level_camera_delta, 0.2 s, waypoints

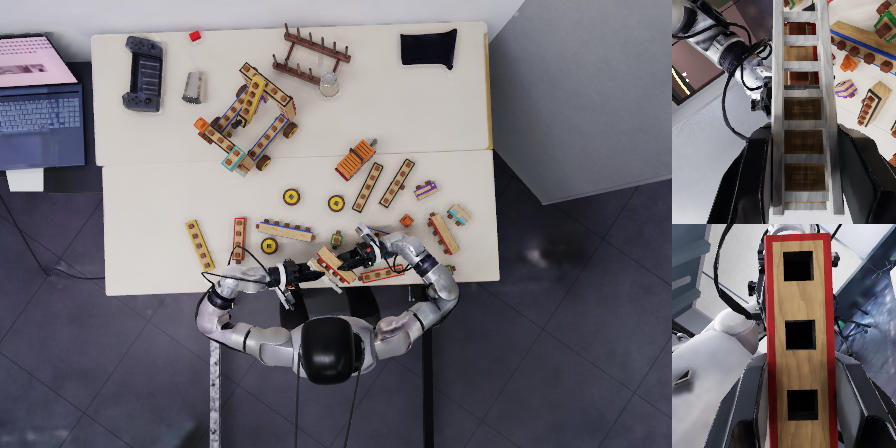R 9 1308 -47, -92 -23 -32, -36 81 46, 31. L -44 1293 -64, 92 37 10, -37 80 47, 31. Camera 1505, 0 100 5, 100 0 0

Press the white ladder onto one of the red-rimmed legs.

R500500500500500500469 L501500503500499500469
